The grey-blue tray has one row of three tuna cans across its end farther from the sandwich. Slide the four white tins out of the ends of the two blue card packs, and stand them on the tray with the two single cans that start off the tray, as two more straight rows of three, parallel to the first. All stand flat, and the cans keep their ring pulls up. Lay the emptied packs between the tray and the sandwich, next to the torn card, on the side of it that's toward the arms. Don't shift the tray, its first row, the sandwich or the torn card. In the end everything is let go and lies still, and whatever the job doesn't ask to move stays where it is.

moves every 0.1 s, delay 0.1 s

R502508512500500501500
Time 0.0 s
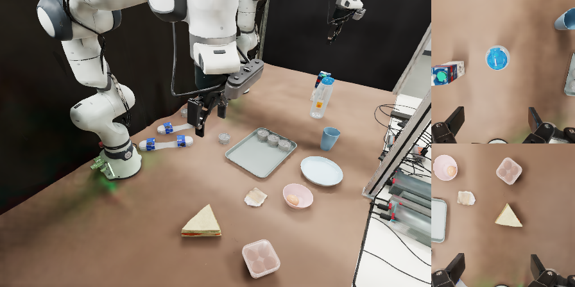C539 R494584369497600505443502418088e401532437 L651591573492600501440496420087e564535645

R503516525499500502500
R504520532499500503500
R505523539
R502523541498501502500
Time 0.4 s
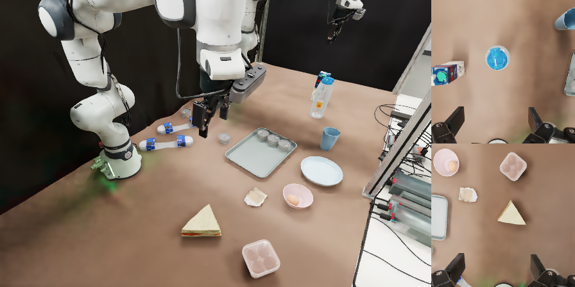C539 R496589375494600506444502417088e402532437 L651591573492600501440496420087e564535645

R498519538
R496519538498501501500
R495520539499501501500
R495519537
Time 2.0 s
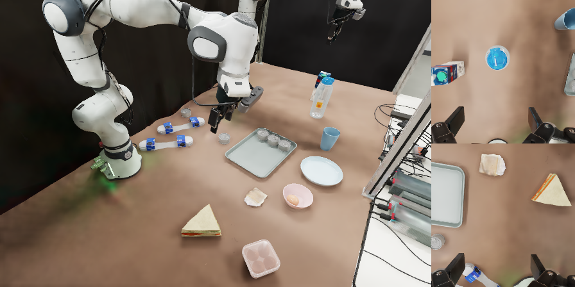C539 R501620420484598509444499417088e398531445 L651591573492600501440496420087e564535645

R501520540501502500500
R502522541
R503521538502502500500
R505523539502502500500
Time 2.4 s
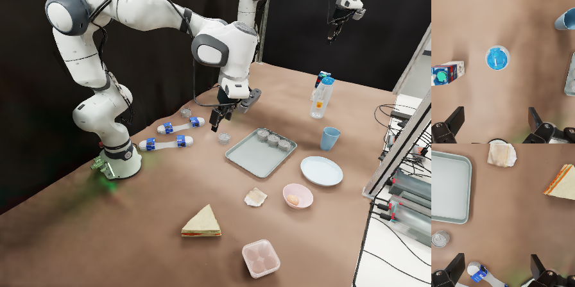C539 R501625430482598510444498417088e398531446 L651591573492600501440496420087e564535645

R506525539503503500500
R507525537503503500500
R508527538503502501500
R508528539502502501500
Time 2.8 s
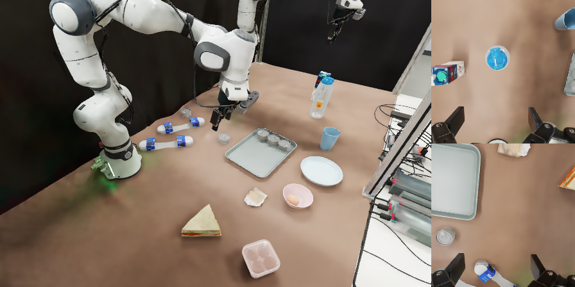C539 R502633442481598511444499417088e400532447 L651591573492600501440496420087e564535645

R509526537502502501500
R509527538503502501500
R509528539503502501500
R508526536503503501500
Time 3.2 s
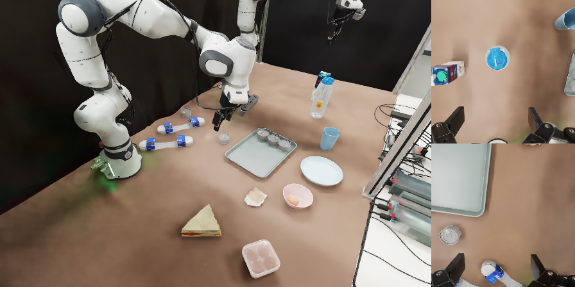C539 R504641452479597512444499417088e405532447 L651591573492600501440496420087e564535645

R508528538503503501500
R508529539503503502500
R508527537502502501500
R508528538502502501500
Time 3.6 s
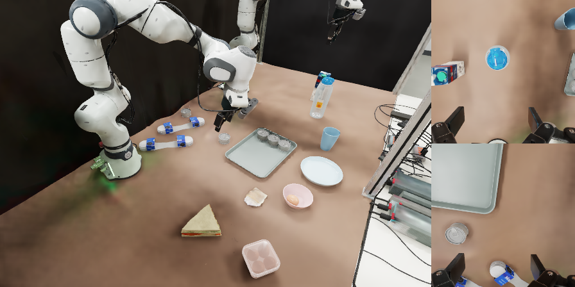C539 R505649461478597514444499417088e410534447 L651591573492600501440496420087e564535645

R508529539503502501500
R508527537503502502500
R508528537503503502500
R510529539503503502500
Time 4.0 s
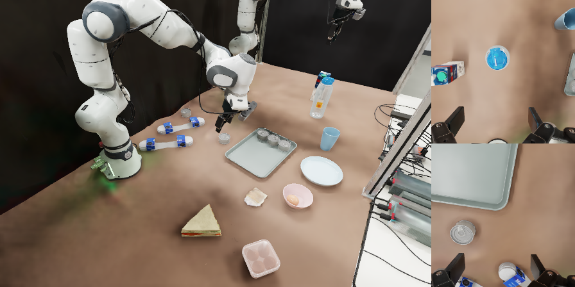C539 R506657471476596515444499417088e416535447 L651591573492600501440496420087e564535645

R511527537503503501500
R512528539503502501500
R512529540503502502500
R512527537503502502500
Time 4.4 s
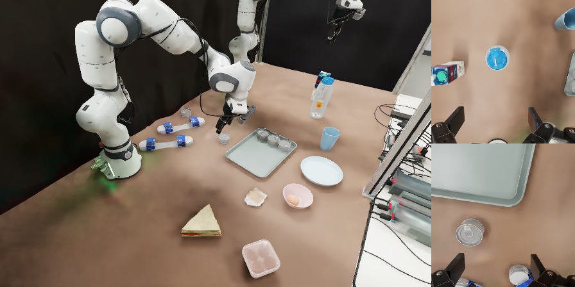C539 R506667482475595516444499417088e424539448 L651591573492600501440496420087e564535645

R513530537502502502500
R513531535502502502500
R513530532
R511522523
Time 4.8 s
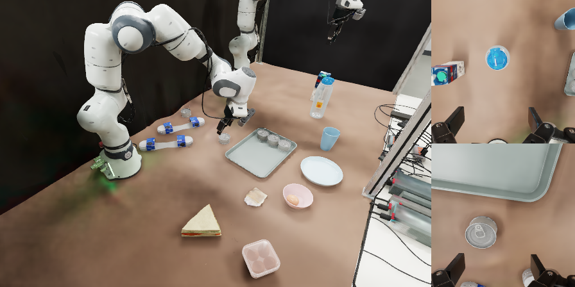C539 R507676492473594519443500418088e432543448 L651591573492600501440496420087e564535645

R511520517
R510517513
R509516510
R508515509
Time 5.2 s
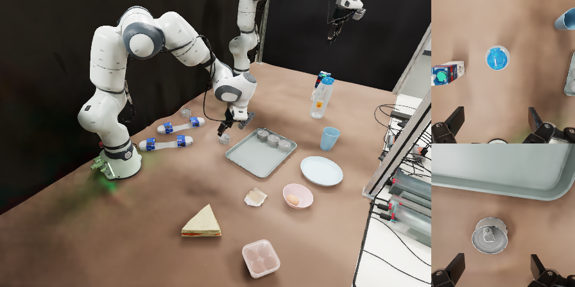C539 R508681496472594520443500418088e437546449 L651591573492600501440496420087e564535645

R508513508499501500500
R508511508
R509510507
R509510506
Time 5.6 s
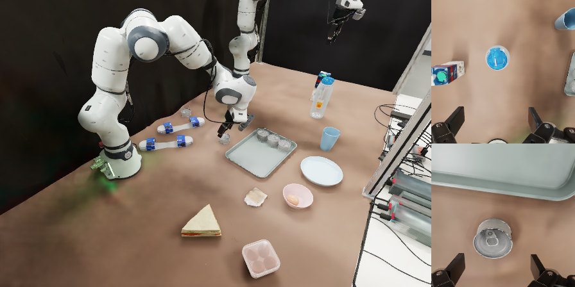C539 R508685498471594520442500418088e439548449 L651591573492600501440496420087e564535645

R508510506
R508509505
R507506504
R507504502
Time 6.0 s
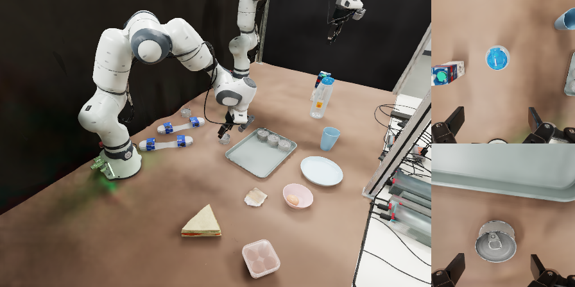C539 R509687499471593521442500418088e441550450 L651591573492600501440496420087e564535645

R507502501
R507501501
R507501501
R506502501
